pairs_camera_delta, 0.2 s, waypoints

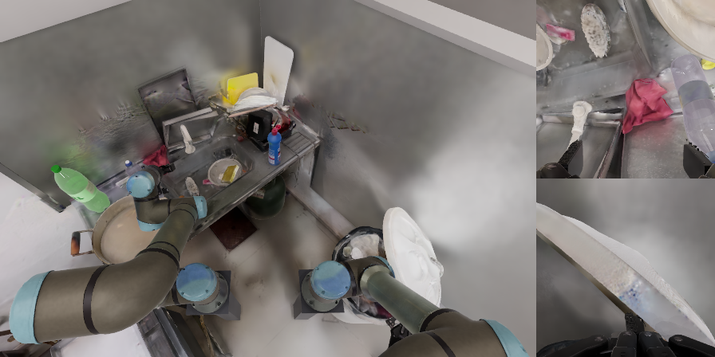R 517 484 935, 49 -71 51, 87 40 -27, 1. L -462 -38 1066, -24 -19 95, -93 31 -18, 87. Camera 1099, -1 -54 -84

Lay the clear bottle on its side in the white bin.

R: position x=+4 y=-2 z=-5 rotation rx=-0.2 ry=-0.1 rz=-0.2 grip=-1 | L: position x=-70 y=+19 z=-2 rotation rx=-0.3 ry=-6.5 rz=-9.0 grip=+1
